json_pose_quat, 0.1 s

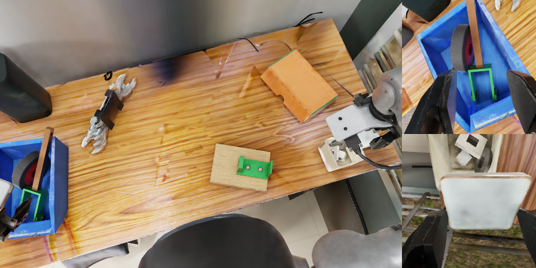R 202 -350 91, -7 -14 -99, 100 3 -8, 63. L 247 305 128, 61 -20 -77, -58 -78 -25, 46. Camera 87 15 698, 30 -8 -95, -27 -96 0
{"right": {"position": [0.202, -0.350, 0.091], "rotation": [0.022, 0.691, 0.719, -0.075], "gripper": 0.063}, "left": {"position": [0.247, 0.305, 0.128], "rotation": [0.013, -0.879, 0.334, -0.339], "gripper": 0.046}}

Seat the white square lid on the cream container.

{"right": {"position": [0.197, -0.342, 0.092], "rotation": [0.016, 0.692, 0.719, -0.069], "gripper": 0.056}, "left": {"position": [0.247, 0.305, 0.127]}}
